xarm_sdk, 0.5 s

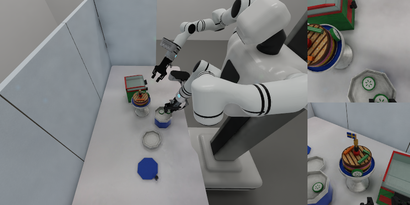R 368 -222 172, 54 45 -71, 64 -76 0, 37. L 295 -16 117, 31 -14 -94, -93 -23 -27, 30. Camera 375 431 730, 0 -64 -77, -100 -1 0
right.set_servo_cartesian([367.8, -221.9, 172.3, 179.7, -44.8, 40.4])
right.set_gripper_position(506)
left.set_servo_cartesian([294.5, -16.2, 116.8, -163.9, -11.5, -79.2])
left.set_gripper_position(406)

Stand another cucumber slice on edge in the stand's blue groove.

right.set_servo_cartesian([367.7, -221.6, 172.1, 179.7, -44.9, 40.4])
right.set_gripper_position(499)
left.set_servo_cartesian([297.5, -17.8, 118.6, -161.4, 7.7, -135.3])
left.set_gripper_position(260)
